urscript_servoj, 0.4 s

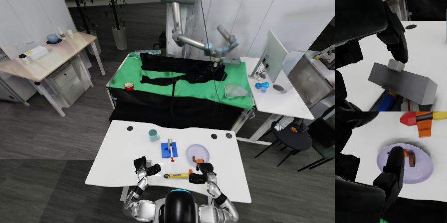R joints -5 -55 17 -39 -41 38 37, 250 -164 154, -7 17 -98, 95 31 -2, 46, tips -11 55 133, -10 112 130, -48 45 62. L joints -7 35 -25 -11 51 49 -13, 302 217 87, 11 1 -99, -99 -11 -11, 80, tips 1 -39 133, -2 -132 132, -40 -46 63. Camera -86 56 1163, 66 2 -75, 5 -100 2
servoj([-0.0795, -0.9533, 0.2962, -0.6768, -0.7242, 0.6624, 0.6541]) # right
rq_move(140) # right
set_thumb([-0.011, 0.055, 0.133]) # right
set_index([-0.010, 0.112, 0.130]) # right
set_middle([-0.048, 0.045, 0.062]) # right
servoj([-0.1263, 0.6097, -0.4290, -0.1940, 0.8985, 0.8617, -0.2260]) # left
rq_move(51) # left
set_thumb([0.001, -0.039, 0.133]) # left
set_index([-0.002, -0.132, 0.132]) # left
set_middle([-0.040, -0.046, 0.063]) # left

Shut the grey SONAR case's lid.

rq_move(124) # right
set_thumb([-0.011, 0.056, 0.133]) # right
set_index([-0.010, 0.111, 0.130]) # right
servoj([0.1645, 0.5638, -0.4193, -0.3545, 0.9420, 0.8420, 0.0236]) # left
rq_move(38) # left
set_thumb([0.001, -0.040, 0.133]) # left
